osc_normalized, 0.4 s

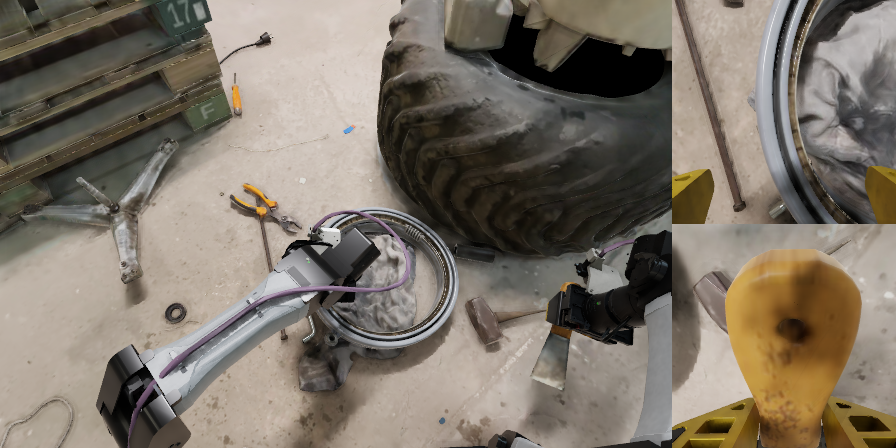R 224 -424 185, 12 6 -99, -37 -92 -10, 32. L 332 14 151, 43 8 -90, -5 -99 -12, 80. Camera 65 -17 839, 50 -1 -87, -3 -100 -1

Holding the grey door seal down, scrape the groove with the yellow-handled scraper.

[-0.159, -0.174, -0.153, 0.018, 0.173, -0.036, 1.00, 0.132, -0.041, -0.019, -0.016, -0.006, 0.122, -0.70]
